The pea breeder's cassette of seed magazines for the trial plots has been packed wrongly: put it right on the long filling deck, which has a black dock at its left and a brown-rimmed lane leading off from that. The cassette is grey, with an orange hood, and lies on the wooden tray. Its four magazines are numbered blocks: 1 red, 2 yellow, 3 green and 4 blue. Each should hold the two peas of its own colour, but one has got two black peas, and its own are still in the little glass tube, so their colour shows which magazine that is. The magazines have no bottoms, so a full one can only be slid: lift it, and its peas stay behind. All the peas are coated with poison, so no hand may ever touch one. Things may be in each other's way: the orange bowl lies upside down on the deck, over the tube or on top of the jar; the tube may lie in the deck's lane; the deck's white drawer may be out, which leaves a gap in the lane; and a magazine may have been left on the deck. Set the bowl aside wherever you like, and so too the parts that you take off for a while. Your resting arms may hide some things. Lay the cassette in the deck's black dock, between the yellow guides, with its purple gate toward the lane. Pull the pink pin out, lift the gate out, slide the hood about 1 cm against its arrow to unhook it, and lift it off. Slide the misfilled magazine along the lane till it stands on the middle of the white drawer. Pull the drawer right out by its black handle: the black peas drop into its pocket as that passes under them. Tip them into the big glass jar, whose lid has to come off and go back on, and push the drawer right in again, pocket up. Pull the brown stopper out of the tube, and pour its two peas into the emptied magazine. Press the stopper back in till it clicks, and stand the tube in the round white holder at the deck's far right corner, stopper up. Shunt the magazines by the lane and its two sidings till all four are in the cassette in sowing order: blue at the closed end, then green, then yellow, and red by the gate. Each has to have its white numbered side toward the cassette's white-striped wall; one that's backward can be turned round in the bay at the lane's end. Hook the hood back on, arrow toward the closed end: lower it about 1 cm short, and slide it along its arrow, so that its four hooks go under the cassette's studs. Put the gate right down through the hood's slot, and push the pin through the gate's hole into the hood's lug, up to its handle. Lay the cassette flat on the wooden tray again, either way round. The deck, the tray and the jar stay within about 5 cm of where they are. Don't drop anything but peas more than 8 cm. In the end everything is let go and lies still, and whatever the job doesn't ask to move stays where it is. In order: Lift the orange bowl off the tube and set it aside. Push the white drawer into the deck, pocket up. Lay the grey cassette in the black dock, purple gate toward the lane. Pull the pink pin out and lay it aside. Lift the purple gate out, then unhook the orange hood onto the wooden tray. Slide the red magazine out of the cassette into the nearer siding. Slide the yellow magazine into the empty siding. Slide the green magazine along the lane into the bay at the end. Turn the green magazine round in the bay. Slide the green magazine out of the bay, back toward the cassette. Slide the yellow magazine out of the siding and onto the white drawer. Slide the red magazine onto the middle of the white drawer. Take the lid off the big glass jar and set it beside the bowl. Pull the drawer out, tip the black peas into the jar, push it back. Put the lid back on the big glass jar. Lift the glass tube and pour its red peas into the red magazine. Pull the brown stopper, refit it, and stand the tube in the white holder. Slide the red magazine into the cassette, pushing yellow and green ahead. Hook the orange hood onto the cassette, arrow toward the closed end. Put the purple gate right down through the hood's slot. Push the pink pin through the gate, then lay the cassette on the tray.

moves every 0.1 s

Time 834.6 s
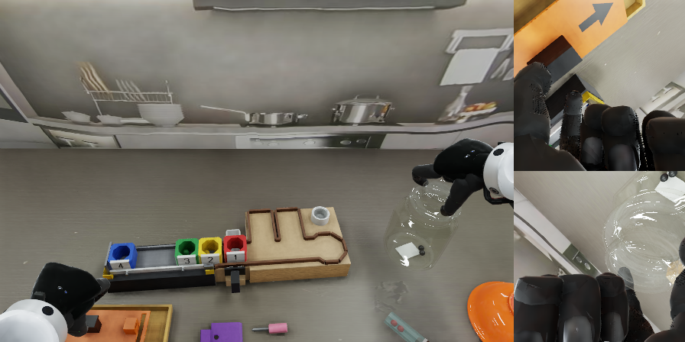C543 R584628374499600499518499402054e612568263 L428652327501600506495494600033e375579240

R498505500
R498505500
R499505500
R499505500
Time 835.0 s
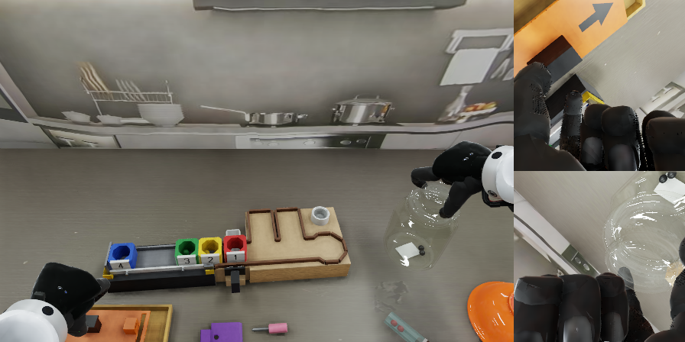C543 R584629374499600499519500402054e612568263 L428652327501600506495494600033e375579240

R498507500
R498509500
R498507500
R499507500
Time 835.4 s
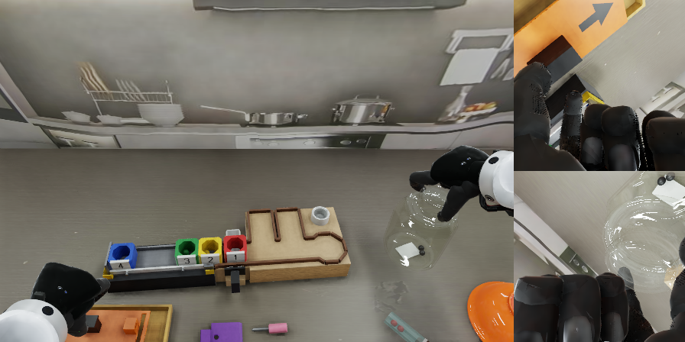C543 R584632374499600499519500402054e611569263 L428652327501600506495494600033e375579240

R499507501
R499507500
R498505499
R500500500
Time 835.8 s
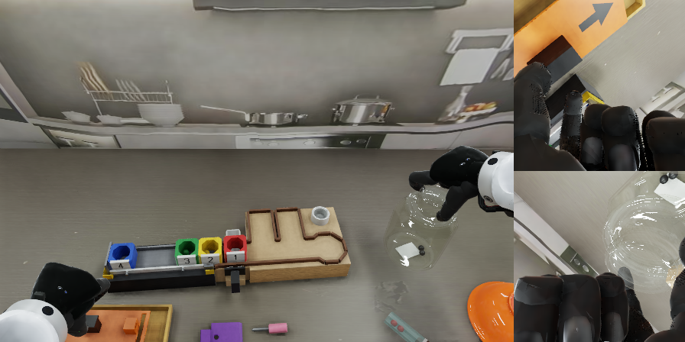C543 R584632375499600500518500402054e611569263 L428652327501600506495494600033e375579240

R500500500500500500490
hold
hold
hold
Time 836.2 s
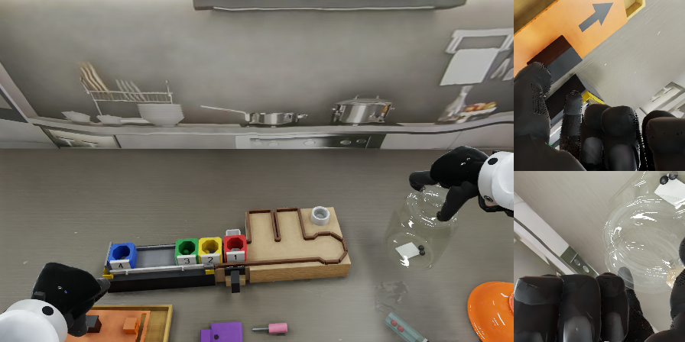C543 R584632375499600500518500402054e611569263 L428652327501600506495494600033e375580240

R499501500500500500527 L515498500500505500500
R499501500500500500527 L530496501499510500500
R499501500500500500519 L538494501499512499500
L523495502500507500500
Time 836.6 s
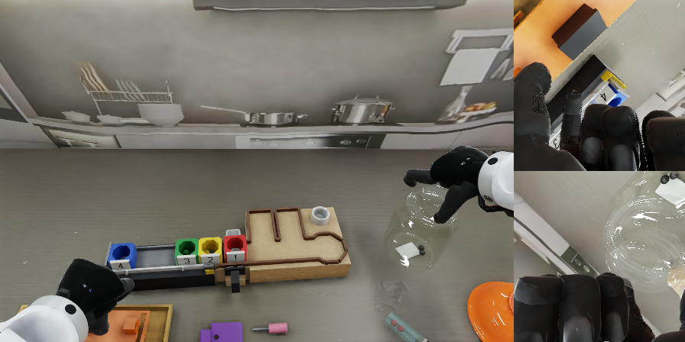C543 R584632375499600500518501402073e611569263 L439651328501600504507495600033e377584242

R499488499 L523497501500506500500
R499475499 L531498501500509500500
R500466501 L538497501500511499500
R500478501 L523497501500506500500
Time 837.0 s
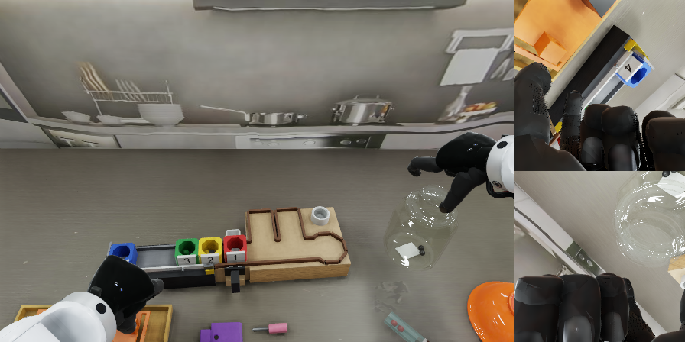C543 R584623375498600500518501402073e612567262 L450650328501600504519496598033e381589244

R500491501 L523498501500505500500
L531498501499507500500
L538498501499508500500
L523498502500505500500
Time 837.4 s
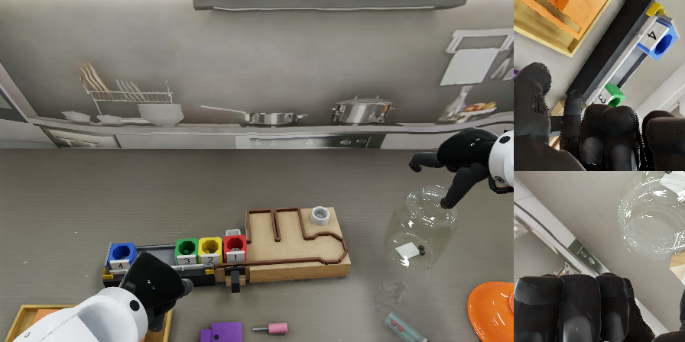C543 R583622375498600501518501402073e613566262 L462649328501600503528497596033e386595248

L524499501500505500500
L530501502500506500500
L538500501500507499500
L523500501500504500500
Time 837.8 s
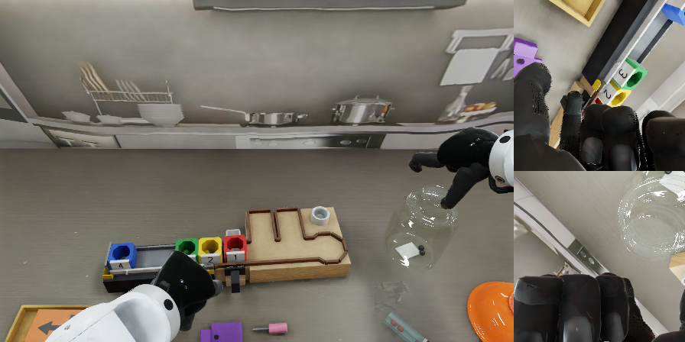C543 R584622375499600500518501402073e613566262 L473649328502600503535497593033e392600252

L524499501500504500500
L530500501500505501500
L538500501500507500500
L524500501500504500500
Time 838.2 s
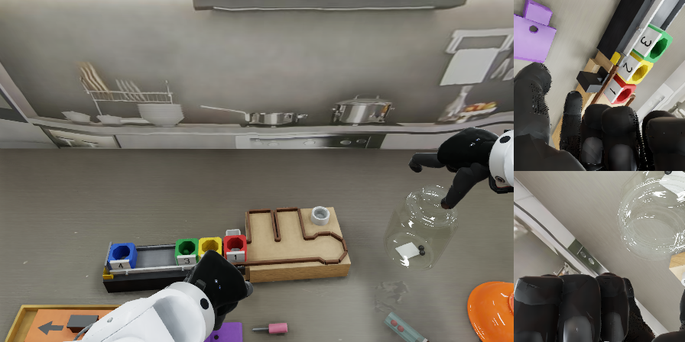C543 R584622375499600500518500402073e613566262 L485649329502600503542497591033e399605257

L523500501500504500500
L530500501499506501500
L537499501499507500500
L523499502500504500500e518508506
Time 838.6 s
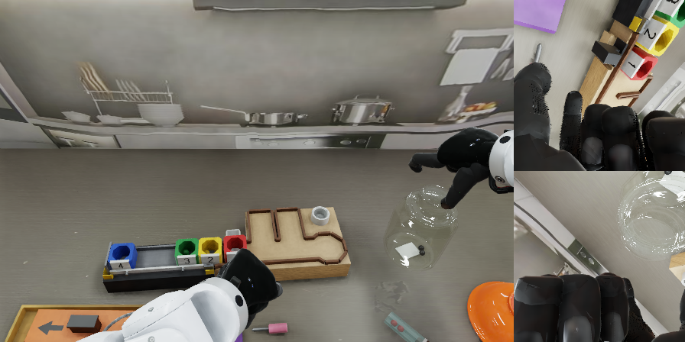C543 R584622375499600500518500402073e613566262 L497649329501600502549498587033e407608262

L523501501500504501500e519508505
L530502501500505500500
L537501501500506500500
L523500501500504501500
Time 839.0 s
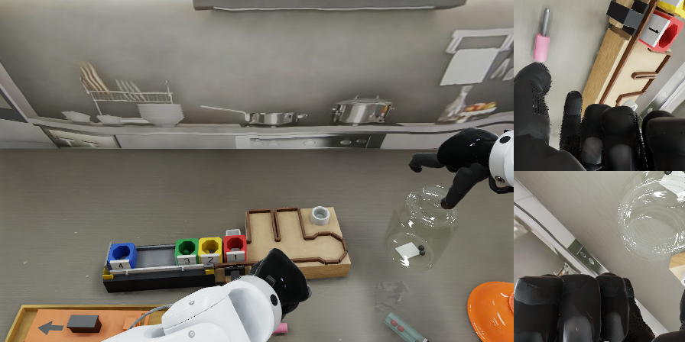C543 R584622375499600500518500402073e613566262 L508650329501600501555498584033e416611265

L524501501500504500500
L530504502500504500500
L537504501500505500500
L523503501500504501500
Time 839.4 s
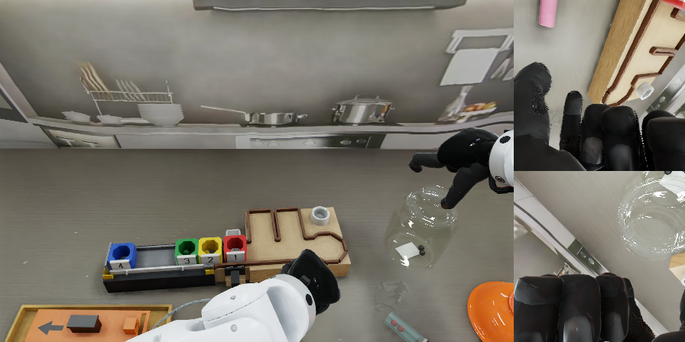C543 R584622375499600500518500402073e613566262 L519651330501600501559498581033e424612268

L522505501500504501500
L529507501500504500500
L537507500500504500500
L523505501
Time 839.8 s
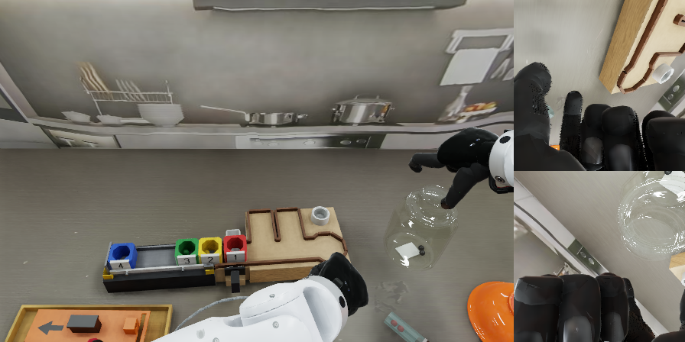C543 R584622375499600500518500402073e613566262 L531653330501600501563499577033e435612271

L522506501500503501500
L528510502500504501500
L536510500500504500500
L522507501
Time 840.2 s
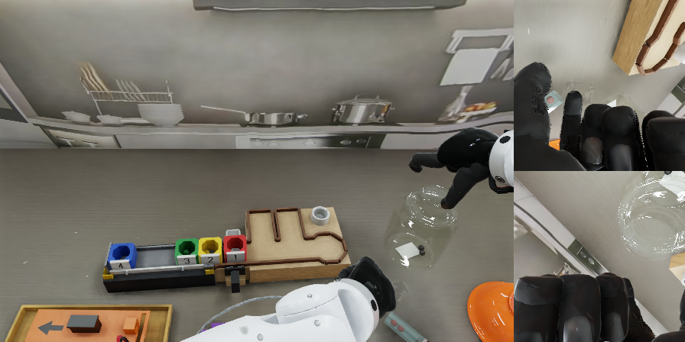C543 R584622375499600500518500402073e613566262 L543657330501600500567499574033e444611273

L521507501500502501500
L528509502501503501500
L533509500500504500500
L521507501
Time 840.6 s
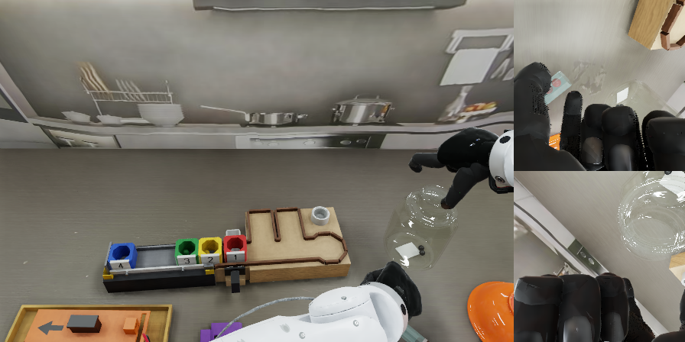C543 R584622375499600500518500402073e613566262 L553660330501600500570499572033e454609274

L516506502500502501500
L517506501
L517505500
L513504501500501500500
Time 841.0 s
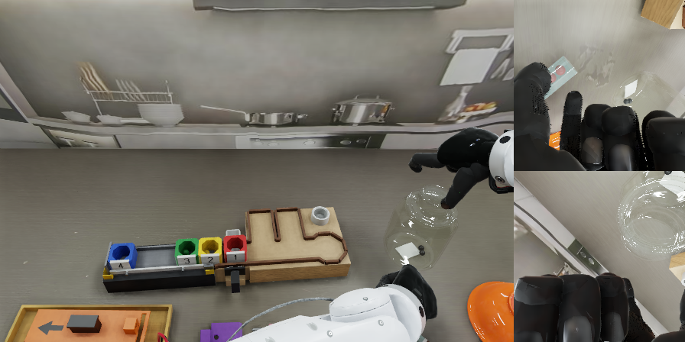C543 R584622375499600500518500402073e613566262 L560662330500600500571500570033e461607275

L510503501
L508502501500501500500
L508502500
L507502501500501501500
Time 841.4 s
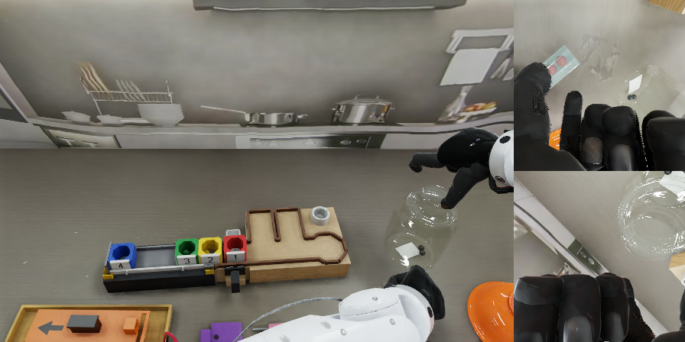C543 R584622375499600500518500402073e613566262 L563663331500600500572500570033e464606275

L507502500
L508502500501501500500
L505501500
Le500496505
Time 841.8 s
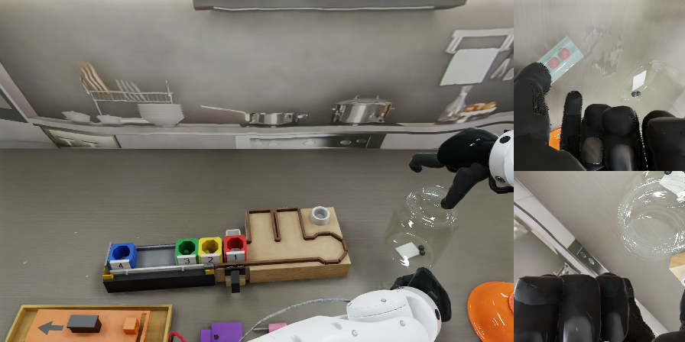C543 R584622375499600500518500402073e613566262 L566664330500600500573500569033e467604275

Le499496506
L499500503
L499501502
hold
